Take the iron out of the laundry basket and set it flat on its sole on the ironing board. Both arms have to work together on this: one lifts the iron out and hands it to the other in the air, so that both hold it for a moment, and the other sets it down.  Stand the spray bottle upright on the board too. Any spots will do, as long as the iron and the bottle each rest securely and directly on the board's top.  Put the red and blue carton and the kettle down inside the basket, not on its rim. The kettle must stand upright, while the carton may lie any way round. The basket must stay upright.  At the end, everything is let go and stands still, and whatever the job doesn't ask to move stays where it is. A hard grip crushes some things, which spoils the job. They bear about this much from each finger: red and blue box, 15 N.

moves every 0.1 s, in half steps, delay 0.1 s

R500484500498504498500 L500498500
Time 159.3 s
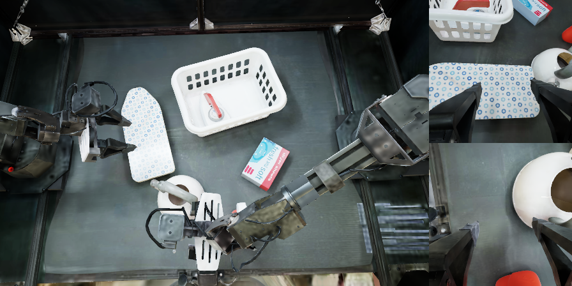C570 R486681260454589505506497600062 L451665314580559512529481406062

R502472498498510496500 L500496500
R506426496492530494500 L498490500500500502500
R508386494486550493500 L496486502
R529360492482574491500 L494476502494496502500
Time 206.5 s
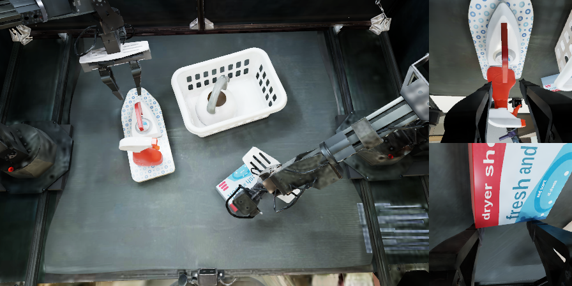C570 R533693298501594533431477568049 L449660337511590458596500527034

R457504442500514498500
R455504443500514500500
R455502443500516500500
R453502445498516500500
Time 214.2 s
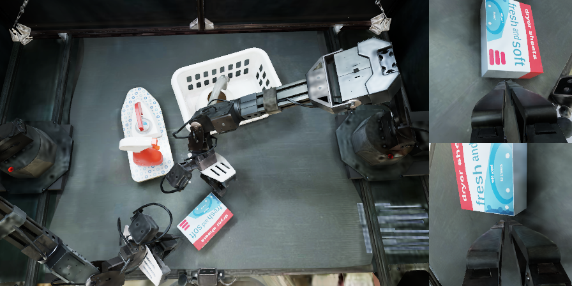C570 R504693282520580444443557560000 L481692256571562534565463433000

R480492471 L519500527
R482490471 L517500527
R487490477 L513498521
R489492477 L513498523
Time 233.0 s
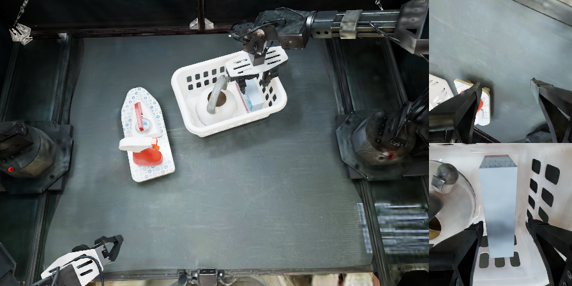C570 R527676355503600498595498532056 L442674253534587537417546468062

R541372488506502506500
R567388476504502504500
R580406470
R569440476
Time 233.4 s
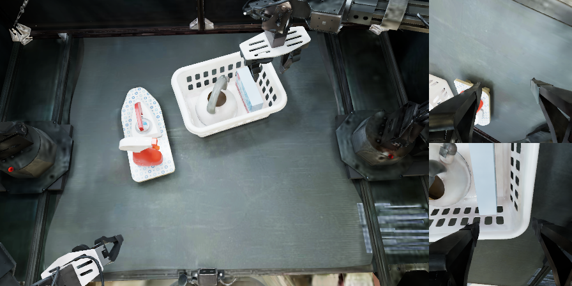C570 R535655351501600499595500532061 L442674253534587537417546468062

R553466483
R526486493
R512494501
R504500502
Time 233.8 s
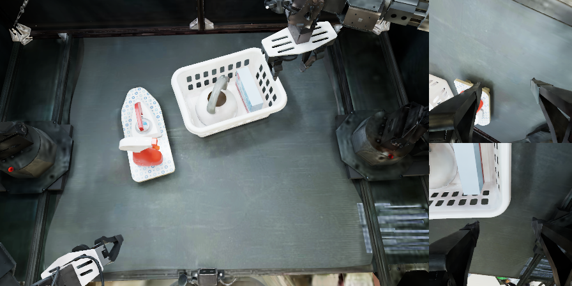C570 R543649348500600499595500531061 L442674253534587537417546468062

R502500504
R500500504
R500500506
R500500504
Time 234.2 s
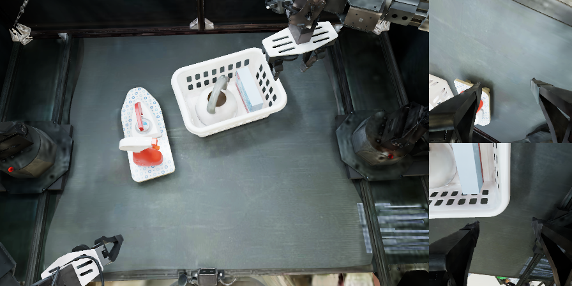C570 R544649348501600499595500531061 L442674253534587537417546468062

R502500504
R500500504
R500500504
R500502504
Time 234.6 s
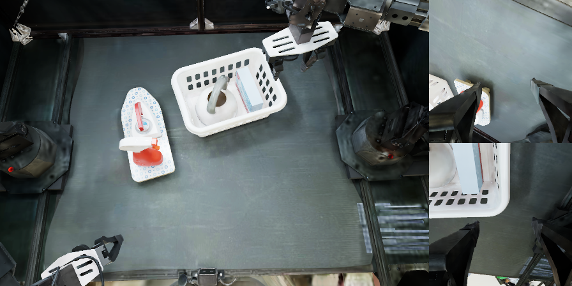C570 R544649348501600499595500531061 L442674253534587537417546468062

R500502504
R500500506
R500500504
R500500504
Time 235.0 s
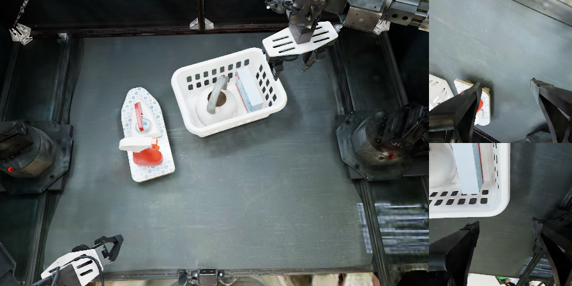C570 R544649348501600499595500531061 L442674253534587537417546468062

R500500506
R500500506
R500500504
R500502504
R500500506
R500500506
R500500504
R500500504
R500500506
R500500504
R500500506
done
